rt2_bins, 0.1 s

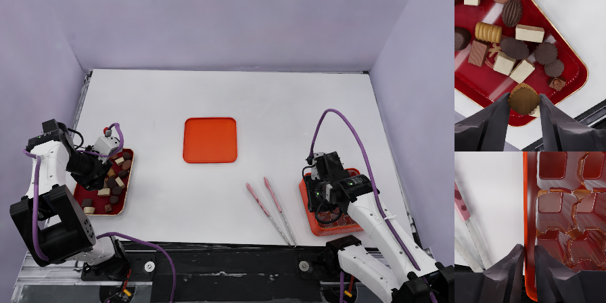R 160 -253 68, 38 9 -92, 14 -99 -4, 10. L 230 383 91, 25 -26 -93, -70 -72 2, 30. Camera -186 -1 951, 52 0 -86, -1 -100 0

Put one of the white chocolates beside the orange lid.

0 128 128 128 128 128 128 163 129 104 128 127 128 116 201
